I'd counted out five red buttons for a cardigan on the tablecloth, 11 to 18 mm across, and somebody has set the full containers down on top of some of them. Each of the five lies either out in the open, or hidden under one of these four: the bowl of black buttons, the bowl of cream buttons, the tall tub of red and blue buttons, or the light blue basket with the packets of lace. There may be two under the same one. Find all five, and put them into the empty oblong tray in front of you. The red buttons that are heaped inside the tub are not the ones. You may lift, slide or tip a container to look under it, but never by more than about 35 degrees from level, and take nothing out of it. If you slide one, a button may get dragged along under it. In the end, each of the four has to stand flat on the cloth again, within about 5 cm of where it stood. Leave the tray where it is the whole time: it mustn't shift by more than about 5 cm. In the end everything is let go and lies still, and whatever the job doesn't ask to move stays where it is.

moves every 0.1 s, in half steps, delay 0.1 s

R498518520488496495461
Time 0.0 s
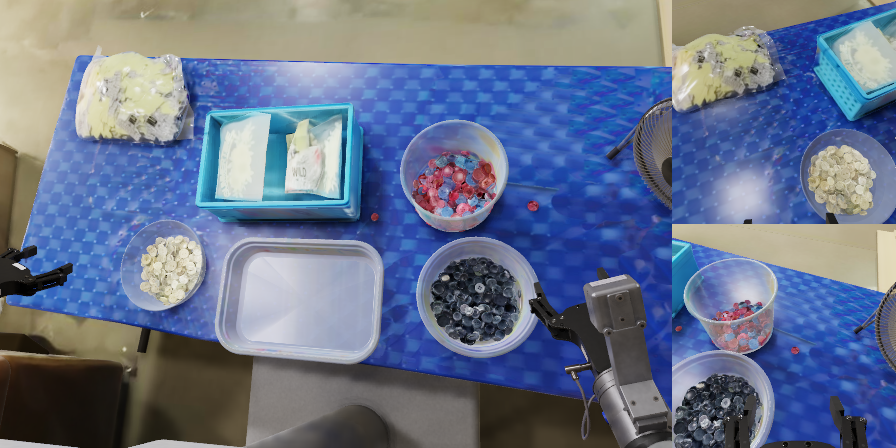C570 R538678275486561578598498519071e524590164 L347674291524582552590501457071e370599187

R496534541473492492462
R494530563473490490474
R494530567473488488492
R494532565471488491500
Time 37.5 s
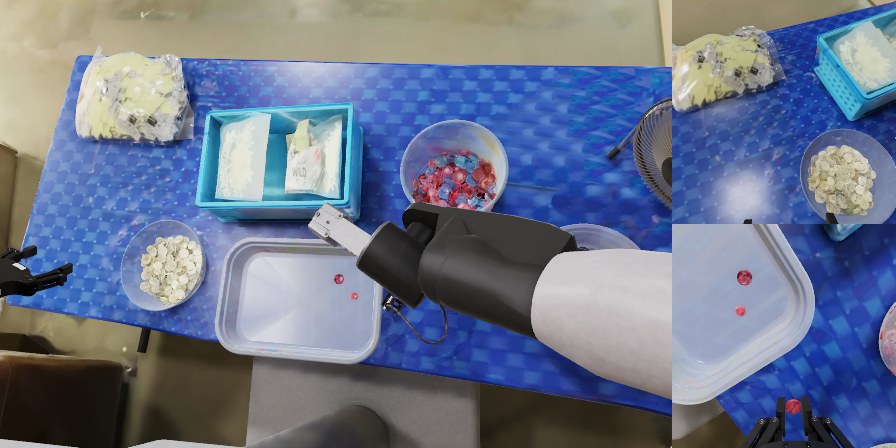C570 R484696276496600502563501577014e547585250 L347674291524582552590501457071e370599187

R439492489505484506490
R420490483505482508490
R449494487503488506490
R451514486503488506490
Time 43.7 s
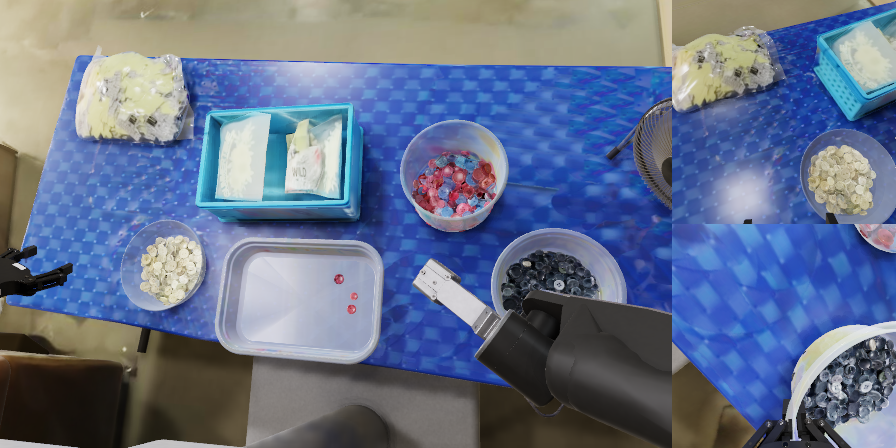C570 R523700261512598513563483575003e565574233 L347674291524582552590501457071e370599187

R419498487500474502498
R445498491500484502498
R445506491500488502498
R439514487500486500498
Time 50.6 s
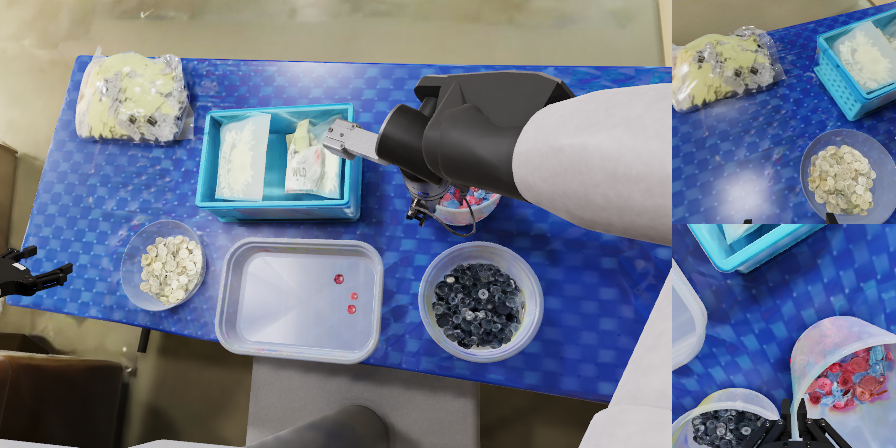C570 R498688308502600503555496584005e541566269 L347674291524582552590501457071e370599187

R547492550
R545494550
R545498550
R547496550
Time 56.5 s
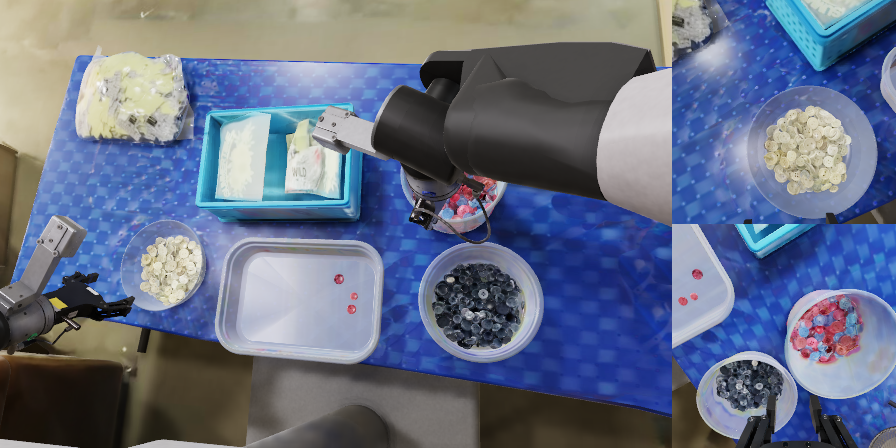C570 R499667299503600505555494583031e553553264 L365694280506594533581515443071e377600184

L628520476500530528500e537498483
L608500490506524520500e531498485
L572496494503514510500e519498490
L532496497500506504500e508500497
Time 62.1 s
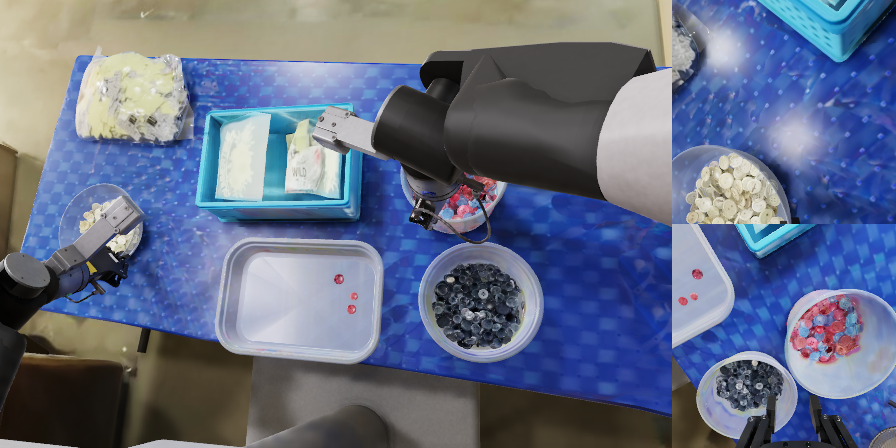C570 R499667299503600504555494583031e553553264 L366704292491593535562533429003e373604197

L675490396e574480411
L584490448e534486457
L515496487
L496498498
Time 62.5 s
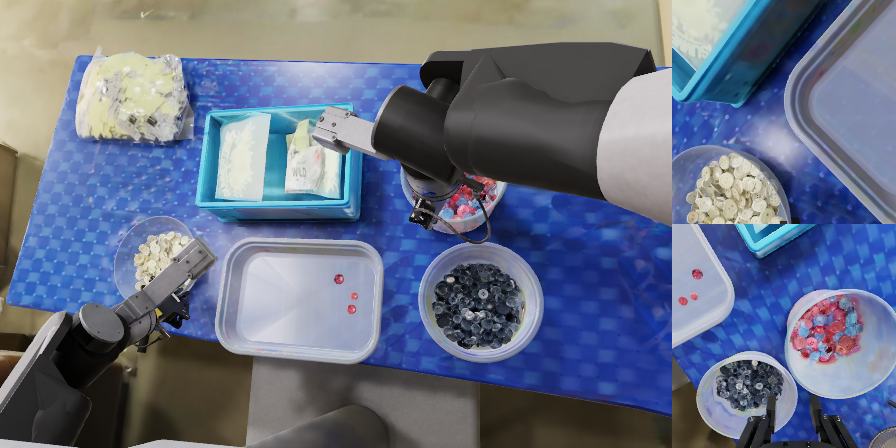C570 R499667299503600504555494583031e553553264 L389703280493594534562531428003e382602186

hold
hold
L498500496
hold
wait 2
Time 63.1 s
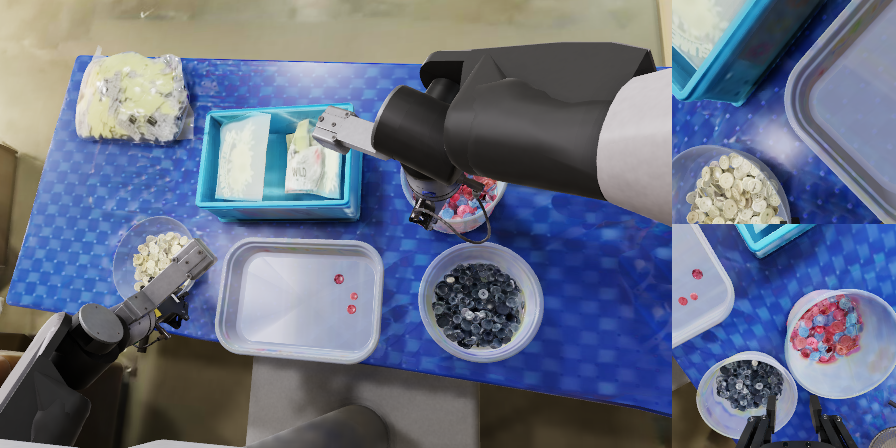C570 R499667299503600504555494583031e553553264 L389702279493594534562531428003e382602186

hold
L500512500
L500524500
L502524502
L502516504
L503512506
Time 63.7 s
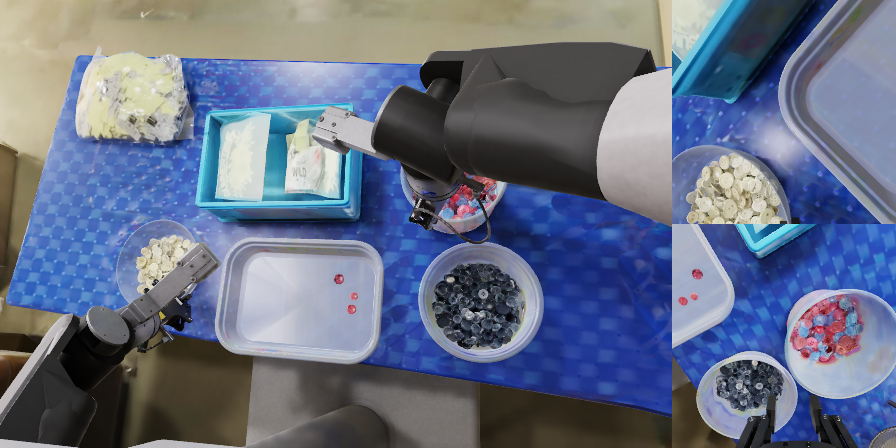C570 R499667299503600504555494583031e553553264 L388706279492594534562531428003e383603187

L503508506500498498530
L503504506502498498530e487502507
L504498500500500498523e484498501
L502490496500502500506
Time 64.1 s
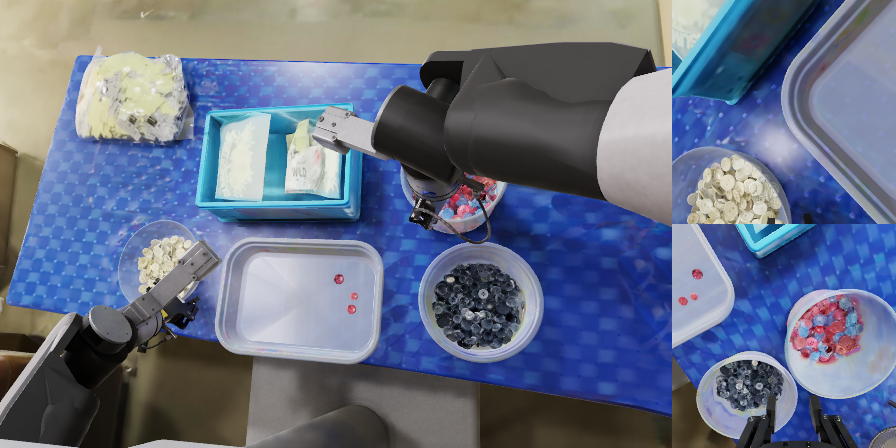C570 R499667299503600504555494583031e553553264 L388707279493594534563531429029e382603187

L503480494
L503476488
L503474486
L503474488
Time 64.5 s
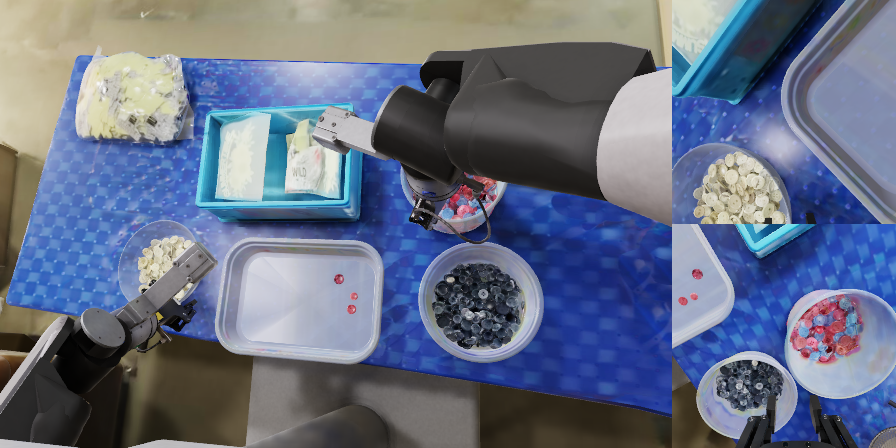C570 R499667299503600504555494583031e553553264 L389703278493593535563531429032e381602185

L503474488
L503484492
L501484494
L502476496
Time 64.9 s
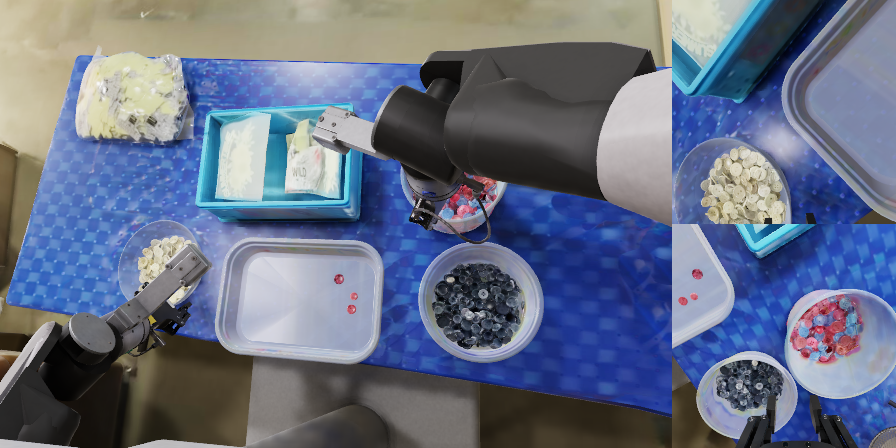C570 R499667299503600504555494583031e553553264 L389699277493593535563531429032e380600182

L502480498
L502492500
hold
hold
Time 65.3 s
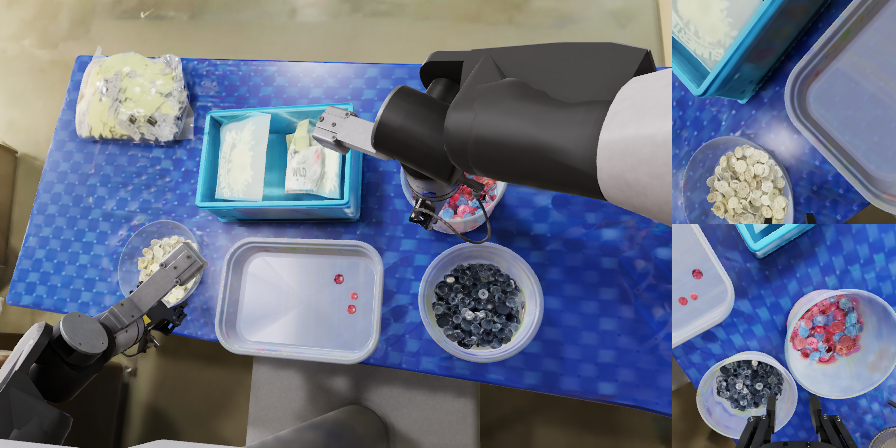C570 R499667299503600504555494583031e553554265 L389695277493593535563531429032e379599181

hold
R493506507500500504500e496502502
R468522525503496510500e483512514
R438542544508492517500e462526525
R404558553510486523500e443538533
R380566555511480529500e427548537
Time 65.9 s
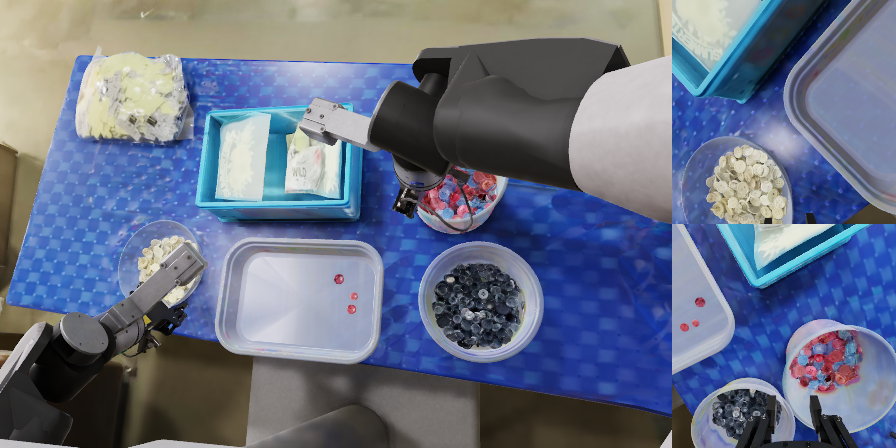C570 R489672307493599509552496585031e548557268 L389696276493594535563531429032e379599181

R358566547509472533500e417556534
R350560529509464533500e410560526
R348550510507458532500e407558518
R361540490504458528500e411552510
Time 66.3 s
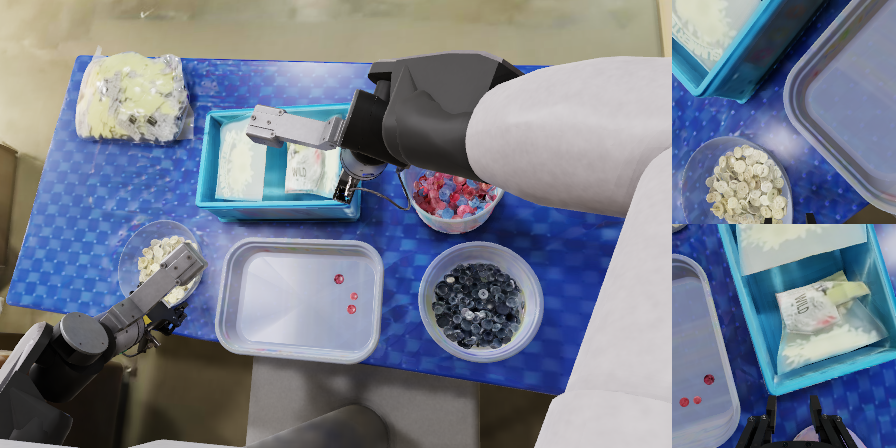C570 R460683316466593512532500595031e532567274 L389696276493594535563531429032e379599181

R380530479504462522500e420544503
R409522472503468516500e438534500
R446514479501480510500e462522497
R481508490500492502500e482510498
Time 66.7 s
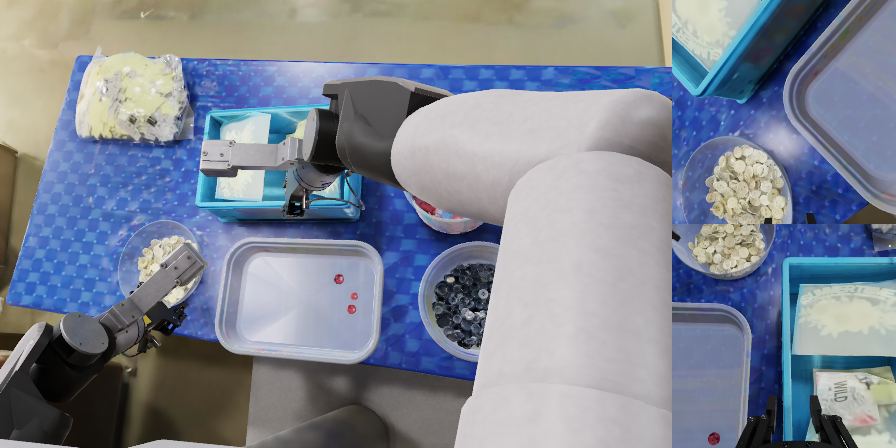C570 R438688312451587504507500600031e519574275 L389696276493594535563531429032e379599181

R496504496
hold
hold
hold
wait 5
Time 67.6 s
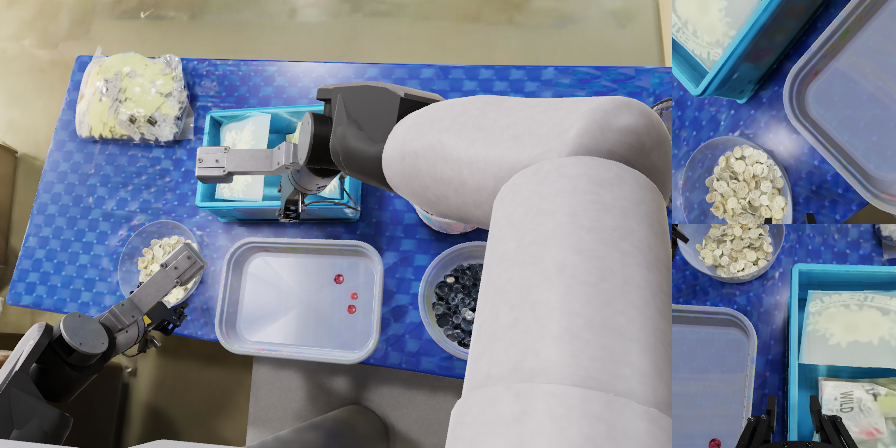C570 R437689311450587503505500600031e515577274 L389696276493594535563531429032e379599181

R490518501
R480534502
R476542498498500500494
R478540498498500500494
R486528499500500500488
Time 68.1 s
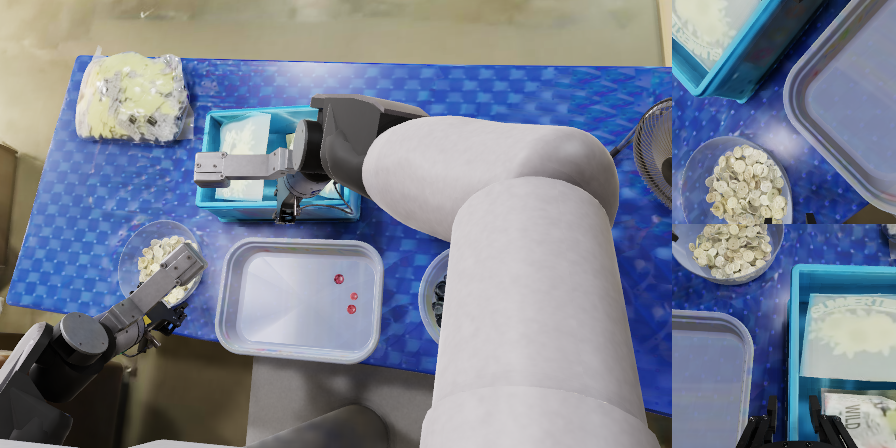C570 R433696312450587502505500600027e509580273 L389696276493594535563531429032e379599181

R492518499500500500491
R498508500500500500477
R500502500500500500481
R502500500500500500492
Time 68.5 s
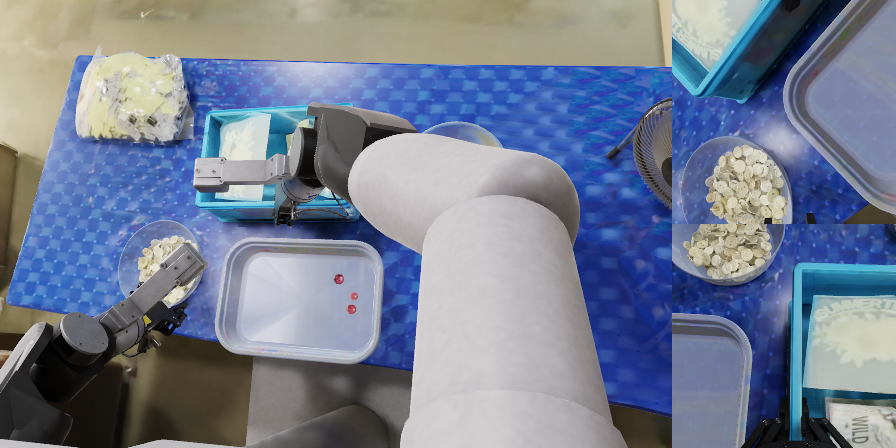C570 R431698311450587502505500600007e506583271 L389696276493594535563531429032e379599181

R502500502500500500494
R502498502500500500494
R502498502500500500494
R500488502
R500476502
R503464512500504500494
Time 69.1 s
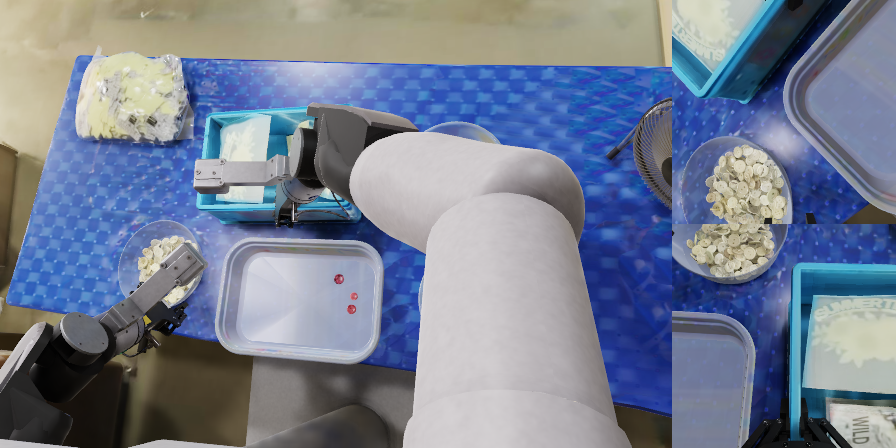C570 R432697311451587502504501600007e508582272 L389696276493594535563531429032e379599181

R506458522500508502494
R518464545502518502494e536490503
R529474558502526502494e534498497
R536484565502532502494
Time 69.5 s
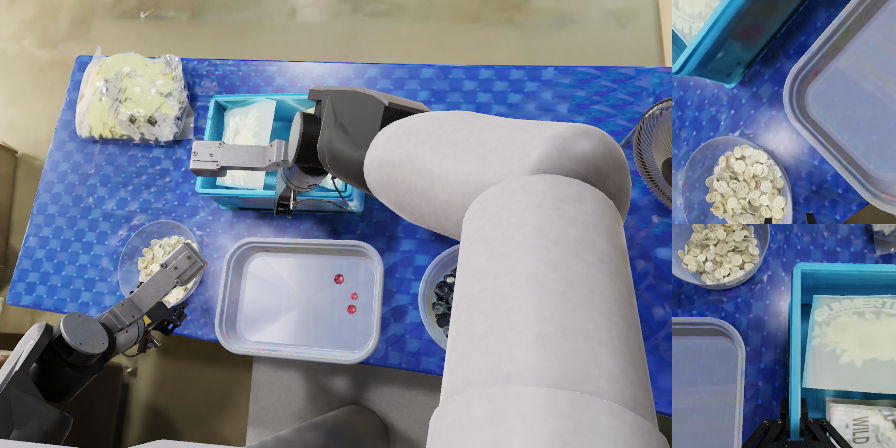C570 R436691318451587508516500599007e513579273 L389696276493594535563531429032e379599181

R538492563500532502494
R528494548500522502494
R531498549502522500494
R529500550500526500494
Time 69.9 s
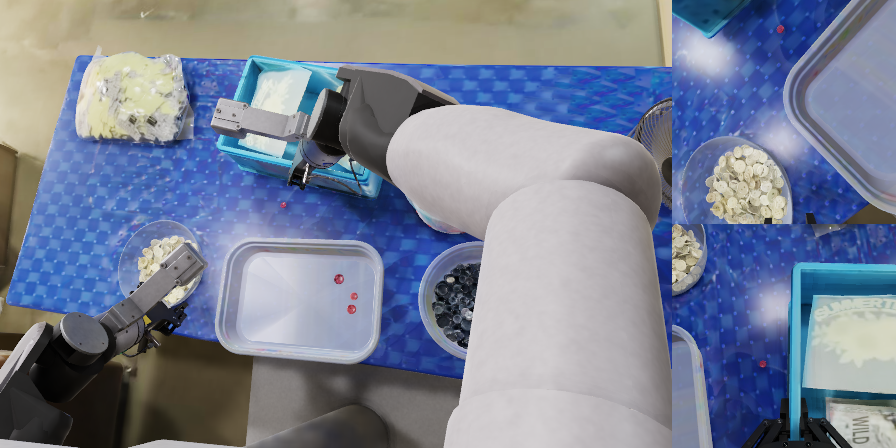C570 R443690328453587516533500594007e516580272 L389696276493594535563531429032e379599181

R529502550500524502494
R515500531502514502494
R508500525502512502494
R508500525500512502494
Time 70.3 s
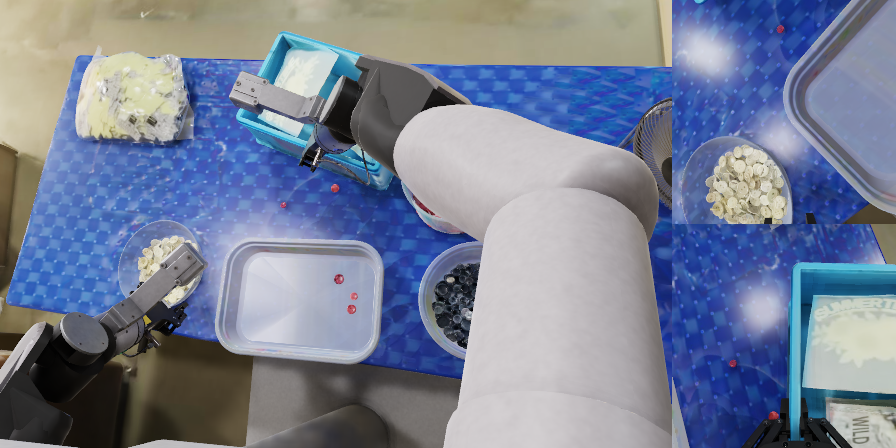C570 R447691334456587522545500589007e515581272 L389696276493594535563531429032e379599181

R512502527500512500494
R508500521500510500494
R503500516500508502494
R503500514502506502494
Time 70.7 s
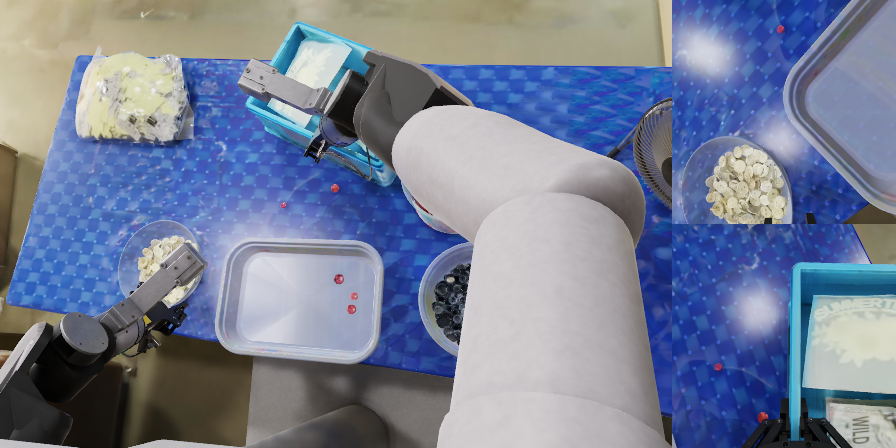C570 R450692338457587525551500586007e514582271 L389696276493594535563531429032e379599181

R503498514502506500494
R501498514
R501498514500504502494
R503498514500506502494
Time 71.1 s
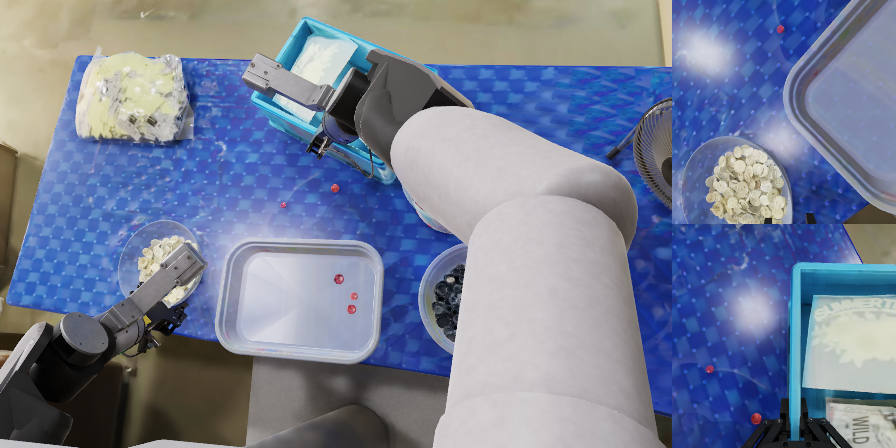C570 R451692340459587526553500585007e513582271 L389696276493594535563531429032e379599181

R501498510
R497496506
R496496504
R496496504
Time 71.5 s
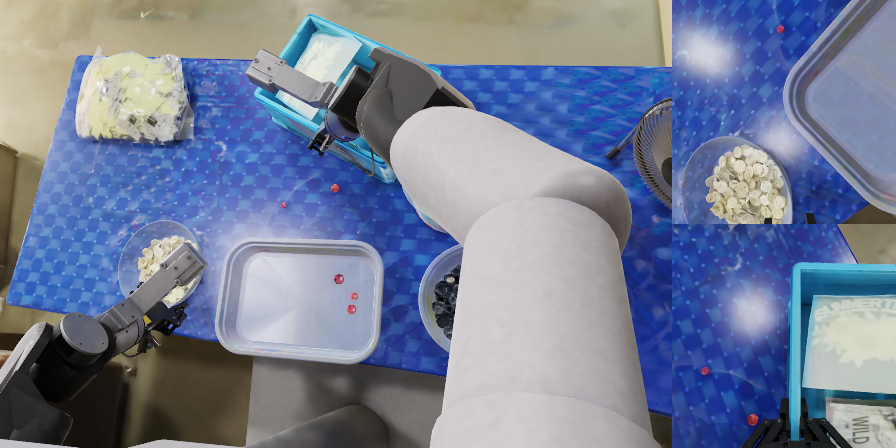C570 R452692341459587527555500583007e512583271 L389696276493594535563531429032e379599181

R496496504
R496496504
R496496502
R498498502
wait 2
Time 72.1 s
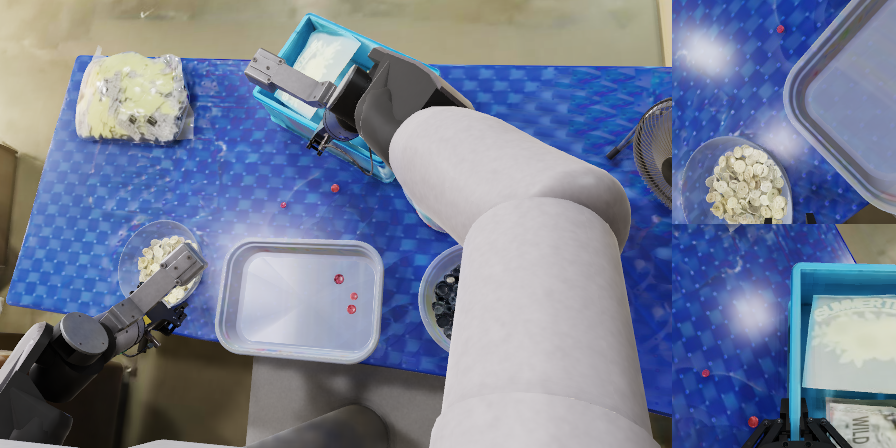C570 R451692341459587527555500583007e510583270 L389696276493594535563531429032e379599181

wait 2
R500518500
R500538500
R502538496
R501526492
R500512496500500500526
